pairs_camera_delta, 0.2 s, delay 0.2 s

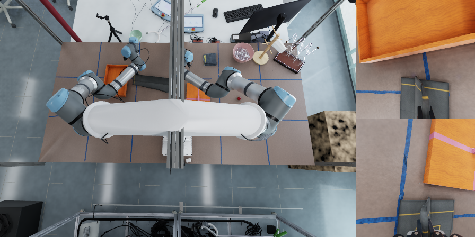R 14 -384 1637, 7 62 78, 10 77 -63, 12. L -388 -428 1655, -8 67 74, 17 -72 67, 12. Camera 1576, -1 -23 -97

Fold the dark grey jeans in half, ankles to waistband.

R: position x=-2 y=+0 z=+6 rotation rx=-0.7 ry=-0.2 rz=+0.0 grip=-12 | L: position x=+2 y=-1 z=+5 rotation rx=-0.7 ry=-0.2 rz=-0.4 grip=-12
